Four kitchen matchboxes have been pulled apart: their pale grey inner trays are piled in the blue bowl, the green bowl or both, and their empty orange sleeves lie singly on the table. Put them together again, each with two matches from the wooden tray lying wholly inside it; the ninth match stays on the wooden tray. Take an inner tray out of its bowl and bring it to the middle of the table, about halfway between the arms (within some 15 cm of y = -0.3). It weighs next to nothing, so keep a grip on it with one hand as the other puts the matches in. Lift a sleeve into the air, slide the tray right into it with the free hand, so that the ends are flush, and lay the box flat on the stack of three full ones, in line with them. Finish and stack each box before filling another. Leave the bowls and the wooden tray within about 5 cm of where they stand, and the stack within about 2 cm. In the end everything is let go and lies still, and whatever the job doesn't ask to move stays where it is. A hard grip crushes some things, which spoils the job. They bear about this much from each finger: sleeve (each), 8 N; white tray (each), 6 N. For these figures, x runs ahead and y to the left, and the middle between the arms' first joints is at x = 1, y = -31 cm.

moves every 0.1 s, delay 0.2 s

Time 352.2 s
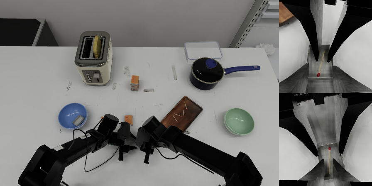C560 R504727312457590513528499596011 L501726312583556498496503400033

R544480522498522497500
R557486532498530496500
R567494538497535495500
R568497536496536495500
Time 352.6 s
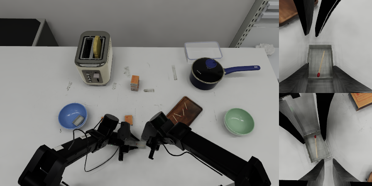C560 R515722318462591520544499590011 L501726312583556498496503400033

R564498534496534496500
R560497532496532497500
R546495526498525498500
R535497519498519498500
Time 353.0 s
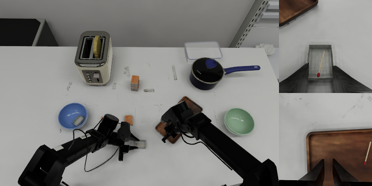C560 R539721332479593529578499562011 L501726312583556498496503400033

R518498509498510499500
R508499504499504500500
hold
hold
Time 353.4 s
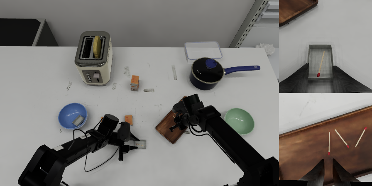C560 R550720338487594530589498545011 L501726312583556498496503400033

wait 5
R497503505
R494508511
R492513515
R490515517
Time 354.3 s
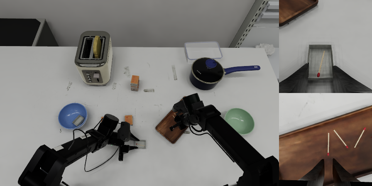C560 R550721339487595530589498545011 L501726312583556498496503400033

R492514513
R495512508
R499510502
R501510497
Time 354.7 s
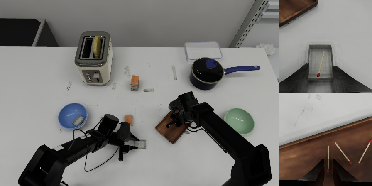C560 R548726344487595530589499545011 L501726312583556498496503400033

R501507497
R501505497
R501505497499501499489
R501506497499501499489
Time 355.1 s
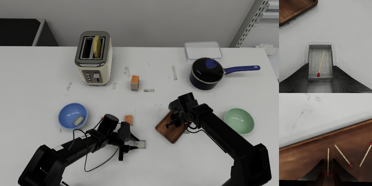C560 R547727345486594531589499545011 L501726312583556498496503400033

R503505497
R504505497
R504505497
R503505497
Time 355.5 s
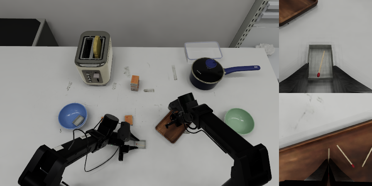C560 R547727345485594532589500545000 L501726312583556498496503400033

R503504497
R504504497
R498493494499497498500
R493482491499493499500
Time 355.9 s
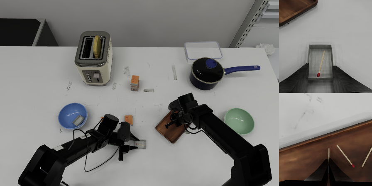C560 R547727345485594532590499544000 L501726312583556498496503400033

R474480479501483500500
R456480473504475503500
R444488465503470504500
R443494463502469505500
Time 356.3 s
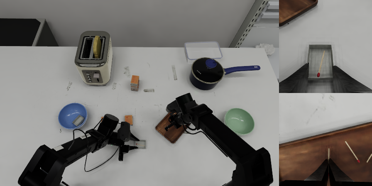C560 R545724341485594530586498551000 L501726312583556498496503400033

R444495463503469505500
R443494464503469506500
R447494467503472506500
R451495470502474506500
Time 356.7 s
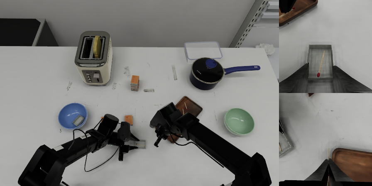C560 R522722325469593522557499582000 L501726312583556498496503400033

R464500480502482505500
R475505488502488504500
R487504496501494503500
R493501498500496502500
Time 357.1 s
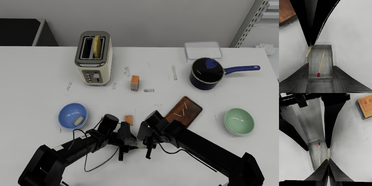C560 R507723315460591514532499595000 L501726312583556498496503400033

R496497499500498502500
R496497499
R496496499
R496496499
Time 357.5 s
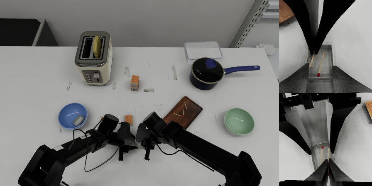C560 R505724315460591513529499596000 L501726312583556498496503400033

R497497499
R498497500
R498498500
R499498500
hold
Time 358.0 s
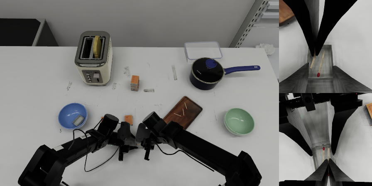C560 R505724315459590513529500596000 L501726312583556498496503400033

hold
hold
hold
hold
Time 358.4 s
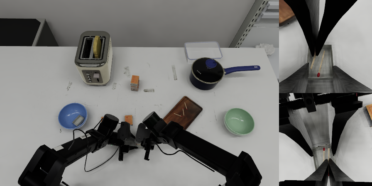C560 R505723314458590513528500596000 L501726312583556498496503400033

R499504498
R499508496
R499511496
R501512497
R501509499
R502509499
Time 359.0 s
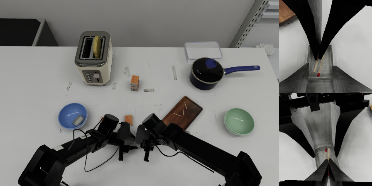C560 R504725314457589513528499596000 L501726312583556498496503400033

R501507500
R502506499
R502505499499501499514
R502505499499501499511
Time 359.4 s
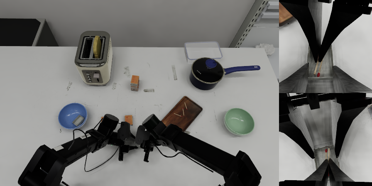C560 R504726314457589513528499596000 L501726312583556498496503400033

R502504499499501499508
R502504499
R502504499
R502503500
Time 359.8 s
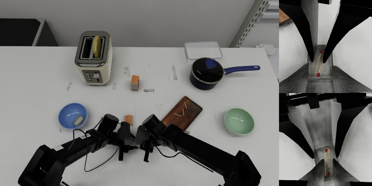C560 R504727314457589513528499596011 L501726312583556498496503400033

R503495500500498501500
R504488500501496502500
R510485499501489506500
R515485498502483509500
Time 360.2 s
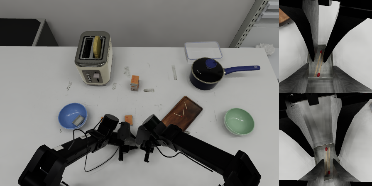C560 R505727313457590512528500596011 L501726312583556498496503400033

R515491497501483509540 L500500500500500500523
R512495495501485507540 L500500500500500500523
R505497495501490504530 L491492502500494500515
R502497496500495502512 L482484503500489500500
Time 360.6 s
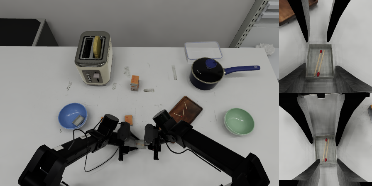C560 R510723314448585506513501599033 L501726312582557499496503400047

R500498497 L473483511500475502500
R500498498 L469488517499464503500
R500498498 L466491523498456503500
R500497498 L466491526498454503500
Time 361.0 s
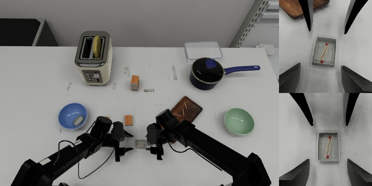C560 R511723313446584503507500600054 L493722314579559515517503401055

R500498499 L465492527498453502500
L465494526498453502500
L464495525497453501500
L463495525496453501500
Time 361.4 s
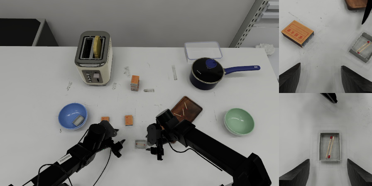C560 R511722312445584503506501600054 L481720322555564554567505426055

L465492524497456500500
L468491523498458500500
L475493517499467499500
L481494513500475499500
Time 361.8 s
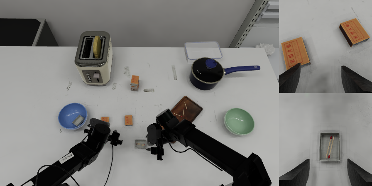C560 R511722312445584502506501600054 L468720330516569570596506472055

L490494508500486499500
L496494505501494499500
L500495503502498499500
L501495504
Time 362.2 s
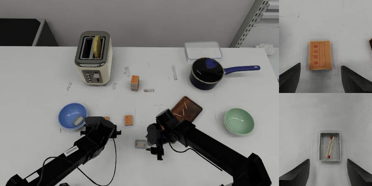C560 R511722312445584503506501600054 L462719334497571570600506498055

L501495504
L501495504
L501495503
L501496503
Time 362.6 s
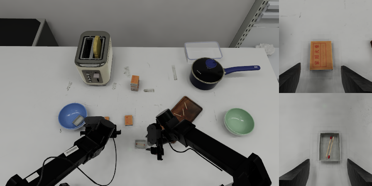C560 R511722312445584503506501600054 L462719334496571570600506499055

L501498502
hold
hold
hold
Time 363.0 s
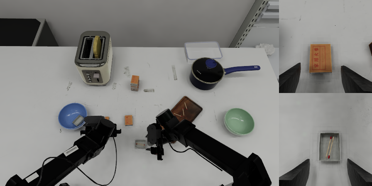C560 R511722312445584503506501600054 L462718335496570572600506500055

hold
R496507501 L499509506
R493515502 L499518513500499500500
R490518501 L500522513
R491517500 L500522509
R494510500500500500492 L501513504499501499495
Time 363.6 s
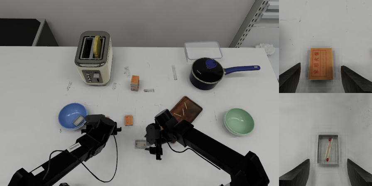C560 R509725313445583503506501600054 L462722338495569572600505502055

R498507500501500499492 L501507501499501499495
R500505500500500499495 L501504498
R501505500 L500503498
R501504500 L500503498
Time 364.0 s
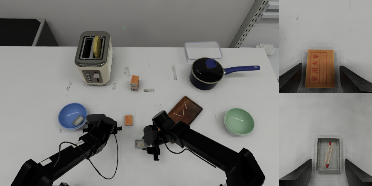C560 R507727313444583503505500600047 L462725340495569572600505503051

R501504500 L500504497
R501503500 L500503497
R501503500 L500502498
R501501500500500500485 L500501499500500500483
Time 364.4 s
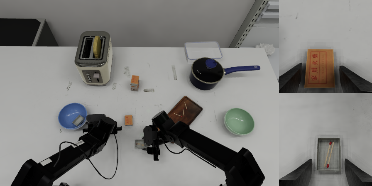C560 R507728313444583502505501600047 L462726340495570572600504502051

R500501500500500500485 L500501499500500501483
R500500500500500500490 L500500500500500500490
hold
hold
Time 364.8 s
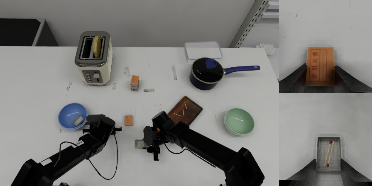C560 R507728313445583502505501600034 L462726340496570571600504502037

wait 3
R502494500500500501500 L503488499500506500500
R505488500500499502500 L507476497500511500500
R507485500500496508500 L519475489500526500500
R507484500500493513500 L529481482500539501500
R508487501500491516500 L536490477499547501500
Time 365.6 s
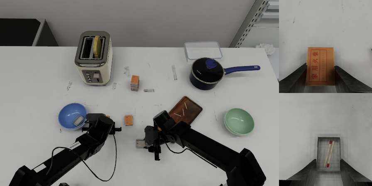C560 R508726313444583502505501600033 L463721339503569572600504492037

R509488501500490517500 L538496474499549502500
R509489501499490518500 L539498473499549502500
R509490501499490518500 L540497473500549501500
R510492501498490518500 L540494474500549500500
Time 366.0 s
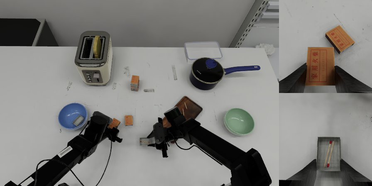C560 R512722314430571496496502600033 L475717331540570559581503442037

R511492501498490517500 L539495473500549499500
R510492500497490516500 L536495473500547499500
R509491500498491515500 L534496474500545499500
R503494500498494511500 L530496480500533499500
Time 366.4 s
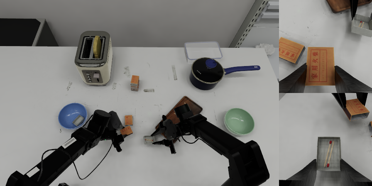C560 R517721316418555487486503599033 L489716323566571527535503406037

R499497500499496507500 L526497484499523498500
R497497500499498504500 L515498491499512499500
R498496499499499503500 L507498494499505499500
R499496499 L502498496
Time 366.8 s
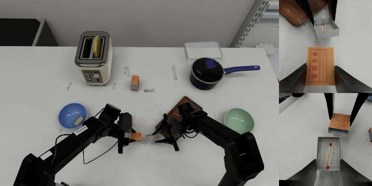C560 R518720317413546481479502598033 L498715317571571501499503400037

R499497499 L501498497
R499497499 L501498498
R499498499 L501498498
L501498498
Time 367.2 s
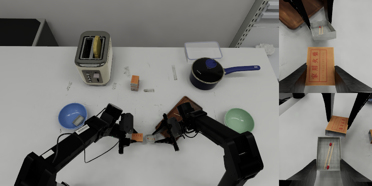C560 R518719317413544480479502598033 L499715317571571500496503400037

L501498499
hold
hold
hold
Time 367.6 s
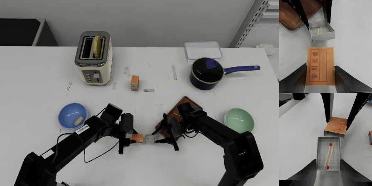C560 R517719317412543480479502598033 L499715316571570499496502400037

hold
R497500500
R493500500501501499500
R492501501
R493502502
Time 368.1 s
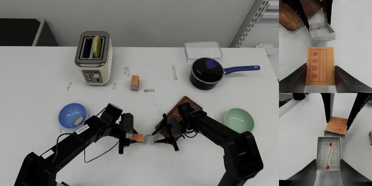C560 R517719317412543480479503598033 L500714316571570498496502400037

R495503502
R496504502
R498504503501501497500
R498504504502500495500
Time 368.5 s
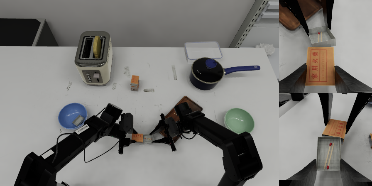C560 R514719317412544480479502598033 L499714316571570498496502400037

R500501505503500490500
R501499505504500486500
R501497505505500483500
R501496505506500481500 L501499499
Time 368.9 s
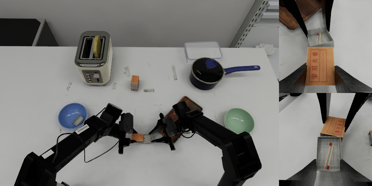C560 R514720318416550481479503598033 L499715317571570499496502400037

R501494504506502481500 L502499498
R502494503506503481500 L502499498
R501494502505506484500 L501499499
R500495501504508487500
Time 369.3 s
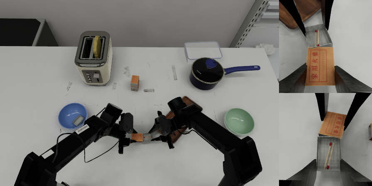C560 R514719319430569484480502598033 L499715317571571499496502400037

R499495500503510489500
R499496500503511490500
R498497500502512492500
R497498499502513495500 L499501501
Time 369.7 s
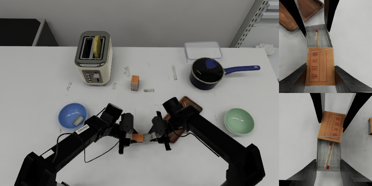C560 R514717318441580491488502599033 L500714316572570498496502400037

R496498499502511496500 L499501501
R496498499502510497500 L499501501
R497499500501506498500 L498501502
R499499501501503499500 L498501502
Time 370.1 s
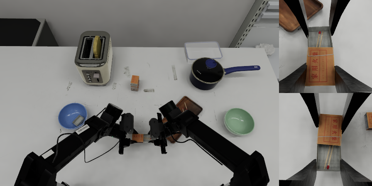C560 R513716316446584500501501600033 L500714316572569498495501400037

R500499502 L499501501
R500499502
R500499502
R500499502
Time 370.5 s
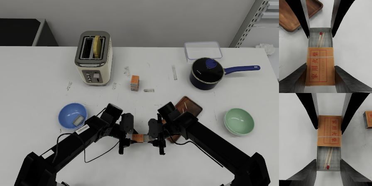C560 R513716316447585501504501600033 L500714316572570498495502400037

hold
hold
hold
hold
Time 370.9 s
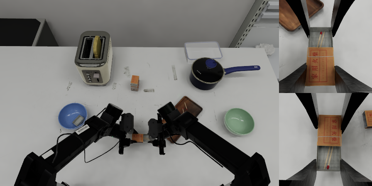C560 R513716316447585502504500600033 L500714316571570498496502400037

R495499501
R491499501
R489500501
R488500501
R492500501500500501509
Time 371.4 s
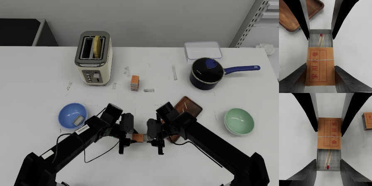C560 R512716316448585503505500600033 L500714316572570499496503400037

R495500501500500501509
R498500501500500501506
hold
hold
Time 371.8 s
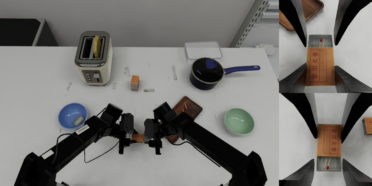C560 R509716316448585503505499600041 L500714316571570499496503400037

hold
R505501500499501505500
R512502500500501508500
R516501500501501511500
R515498501502500512500
R508498500502499508500
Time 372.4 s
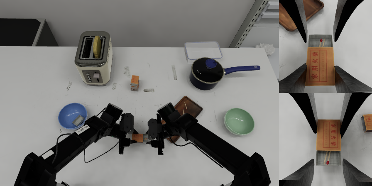C560 R511717316442582503506501600041 L500714316571570499496503400037

R502498500501499503500
R498499499501499501490
R497500499500499500490
R493499499500499500494
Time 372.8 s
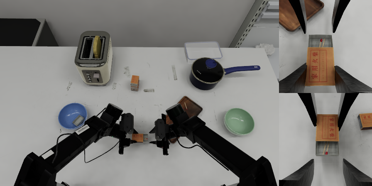C560 R514716317436577504507500600040 L500714316571570499496503400037

R490500500
R492500500
R494500501
R494500502
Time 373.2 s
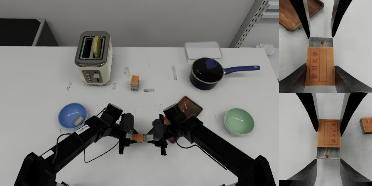C560 R511716316435576503505500600032 L500714316571570499496502400037

R493501502
R495501502
R496501502
R497501502
